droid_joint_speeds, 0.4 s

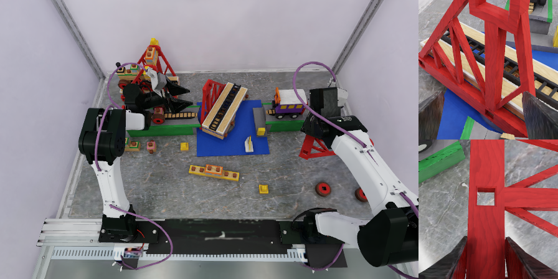R joints 7 71 57 -38 25 26, 311 -325 171, 62 -34 -71, -47 -88 2, 28. L joints -3 123 66 74 71 -15, 464 114 165, 25 -96 9, -97 -25 0, 60. Camera -110 4 850, 49 3 -87, 1 -100 -3

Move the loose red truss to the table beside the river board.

[0.16, 0.12, -0.49, 0.55, 0.32, 0.26, 0.84, 0.00, 0.00, 0.00, 0.00, 0.00, 0.00, 0.30]
